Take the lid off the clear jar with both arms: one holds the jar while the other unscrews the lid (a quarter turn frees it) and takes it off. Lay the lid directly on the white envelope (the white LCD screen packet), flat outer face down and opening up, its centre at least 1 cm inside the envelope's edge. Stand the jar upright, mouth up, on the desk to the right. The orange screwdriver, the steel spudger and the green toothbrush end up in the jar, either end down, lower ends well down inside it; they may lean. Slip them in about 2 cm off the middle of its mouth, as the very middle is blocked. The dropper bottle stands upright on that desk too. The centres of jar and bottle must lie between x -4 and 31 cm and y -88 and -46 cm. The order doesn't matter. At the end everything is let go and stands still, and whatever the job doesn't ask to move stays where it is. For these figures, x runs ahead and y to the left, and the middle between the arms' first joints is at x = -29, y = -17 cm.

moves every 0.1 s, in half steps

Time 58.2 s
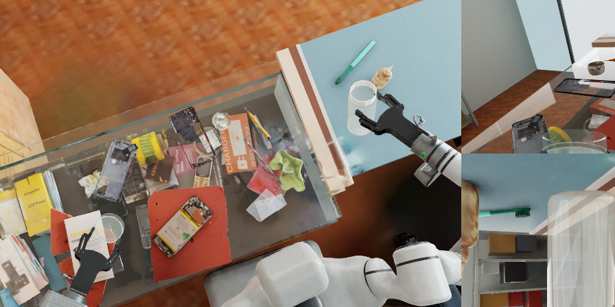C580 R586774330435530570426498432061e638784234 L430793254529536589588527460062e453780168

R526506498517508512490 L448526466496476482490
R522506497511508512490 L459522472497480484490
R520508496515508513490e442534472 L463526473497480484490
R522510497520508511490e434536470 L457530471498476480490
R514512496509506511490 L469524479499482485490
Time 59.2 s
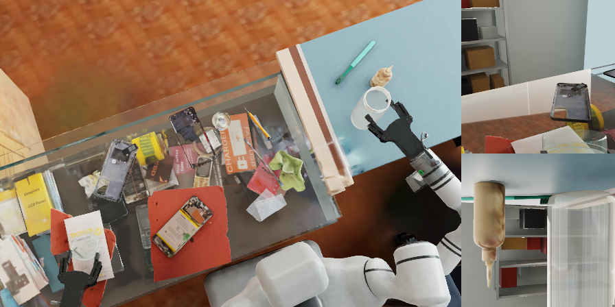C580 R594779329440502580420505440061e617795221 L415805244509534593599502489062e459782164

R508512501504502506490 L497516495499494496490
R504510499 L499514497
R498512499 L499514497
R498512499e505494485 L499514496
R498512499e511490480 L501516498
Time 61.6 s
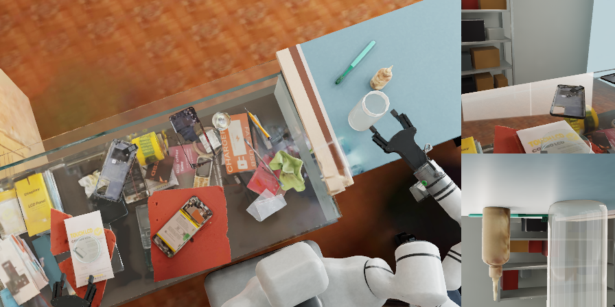C580 R599785322440504580420506440061e622789211 L414797230508534594600499492062e458776157

R513482473501496492500 L497456478
R506474470501492484500 L496452480
R502460461502488473500e551458481 L497434476
R494456462502484467500e561450487 L497454482
R485462470501480466500 L500488494
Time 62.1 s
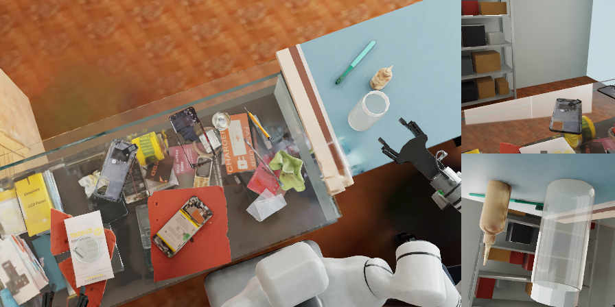C580 R599775314435515574429523433061e632781208 L413785225508534594600500492062e456770154

R475468481501478466500
R468474489501478466500
R461480496501478466466
R460484501501478466466 Le503490491
R460492508501478465478 Le503488491
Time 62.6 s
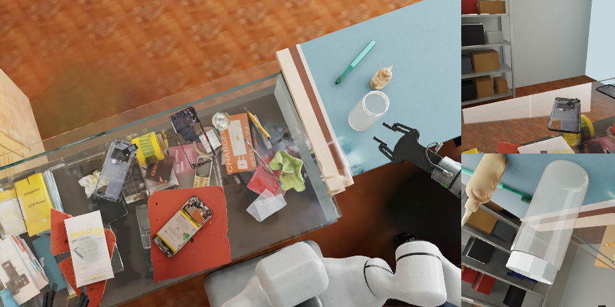C580 R590770312429535561452540422031e647767217 L413786225508534594600499491062e456769153

R460496512503480465494 L497498497
R461502517503480465500e541450579
R463506517501478465500e534446587
R462506519503478465500
R465510522503480465500
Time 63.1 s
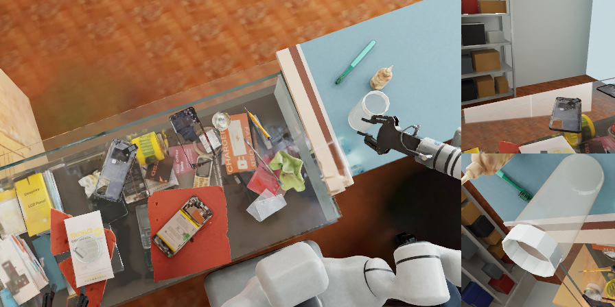C580 R581771316433556549481551416028e657753236 L413786225508534594600500492062e457769152

R468512525503482465500
R470512528503482465500
R472514529503482465500
R473514531506482464500
R474514534506482464500
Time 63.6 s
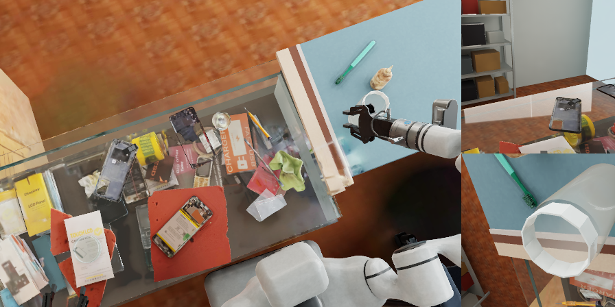C580 R573778322447575539512552415028e655734258 L413786225508534594600500492062e456768152

R476512534505482466500e457440585
R477510537505484466500e446452585
R475510538505484466500
R472508539504482468500
R472508539502482467500 Le503492492
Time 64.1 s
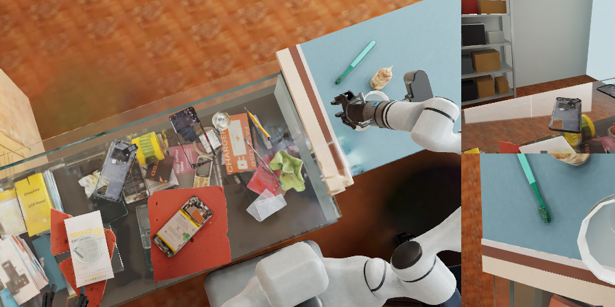C580 R570784331469589533539544419028e640723278 L413786225508534594600500491062e457768152

R473510537502482469500 Le503492492
R473510537502480469500
R480514535498482468500
R484514535498482468500
R492512531497484472500
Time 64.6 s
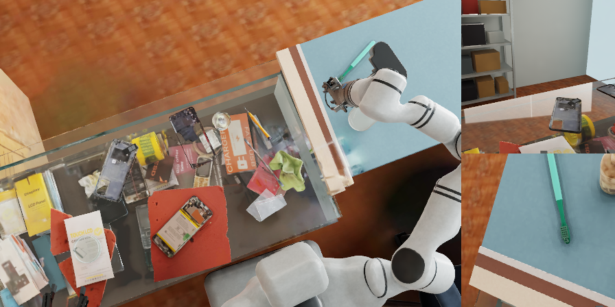C580 R568789340492595529563527427028e620722293 L413786225508534594600500492062e457767151

R496512524497486476500
R500510519498490480500
R502506513499492485500
R505504510500494487500
R505504510499494489500
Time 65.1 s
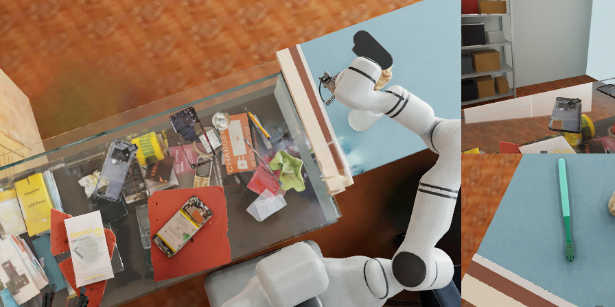C580 R570791344505596527572515433028e609722296 L413786225508534594600500492062e457767151

R505504510499494489500
R506504508499494489500
R506504508499494489500
R503502505500498494500
hold
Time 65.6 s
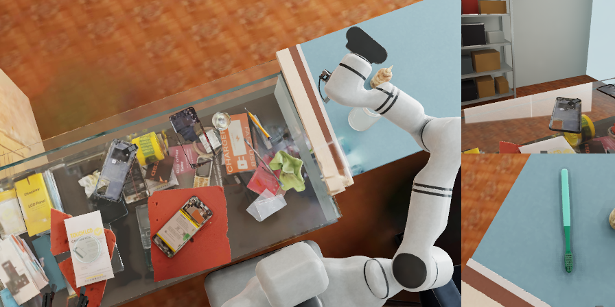C580 R571792346511596527576509435028e605723297 L413786225508534594600500492062e457767151

hold
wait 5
R513520517
R529542535
R537554540498504499500
R522532522
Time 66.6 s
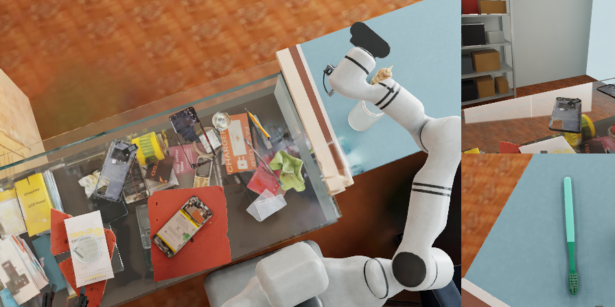C580 R576799352512596527575509435028e606727298 L413786225508534594600500492062e457767151

R518536521
R522550530499502502500
R522542522
R510536509
R502538507
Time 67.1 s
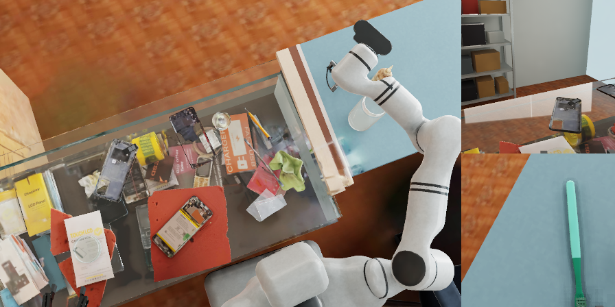C580 R580808358512596526574509433028e606731298 L413786225508534594600500492062e457767151

R503534503
R501524503
R501516503500498500491
R502512501500498500491
R502510501500500500485
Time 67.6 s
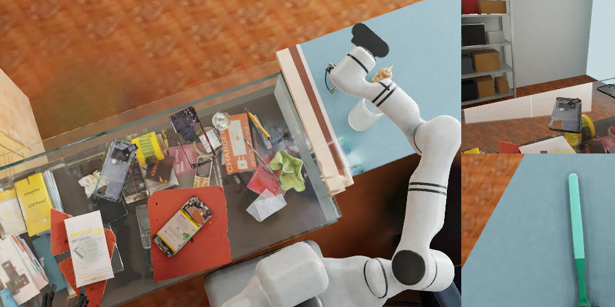C580 R580813358512596527574509434018e606734299 L413786225508534594600500492062e457767151

R502510501500500500490
R502506501500500500485
R503504499500500500488
R503502499500500500490
R503502499498500499490
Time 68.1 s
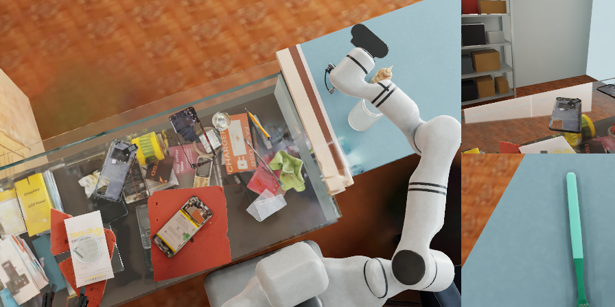C580 R580814359512596527574509434010e606734299 L413786225508534594600500492062e457767151

R503502499498500499490
R501478498
R499454497
R499436504
R499434502
